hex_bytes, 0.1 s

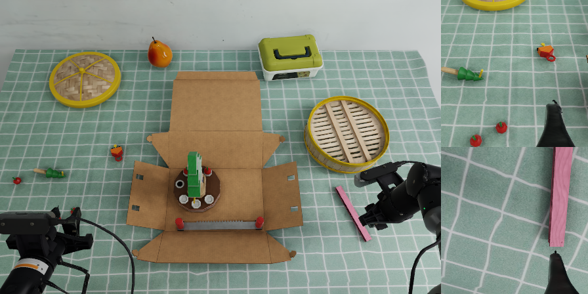R 359 753 220, 0 100 0, 94 0 34, 36. L -303 648 198, 0 53 85, 100 1 0, 35. Camera 851, 0 88 47, 100 0 0

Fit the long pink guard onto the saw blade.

800800800800800800A357F18047FB80C7EE806A40
